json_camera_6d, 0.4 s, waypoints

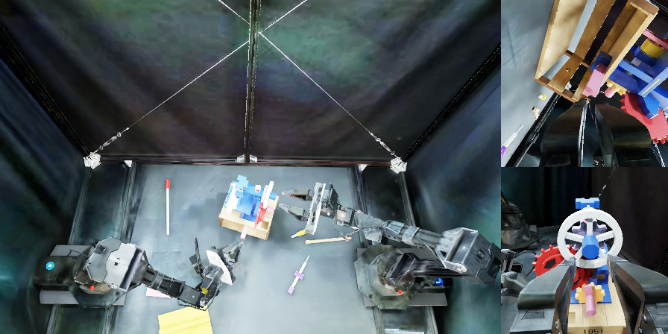R 100 97 1054, -96 -27 9, 28 -85 44, 31. L -34 250 1154, 50 -62 61, -29 -78 -55, 0. Camera 1231, 3 -45 -89
{"right": {"position": [0.100, 0.097, 1.054], "rotation": [0.037, -0.452, -0.891, 0.280, -0.851, 0.444], "gripper": 0.031}, "left": {"position": [-0.034, 0.250, 1.154], "rotation": [-0.814, -0.104, 0.571, -0.290, -0.780, -0.555], "gripper": 0.000}}

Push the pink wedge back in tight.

{"right": {"position": [0.100, 0.097, 1.054], "rotation": [0.036, -0.453, -0.891, 0.280, -0.851, 0.444], "gripper": 0.032}, "left": {"position": [-0.032, 0.241, 1.158], "rotation": [-0.814, -0.104, 0.572, -0.289, -0.780, -0.555], "gripper": 0.000}}
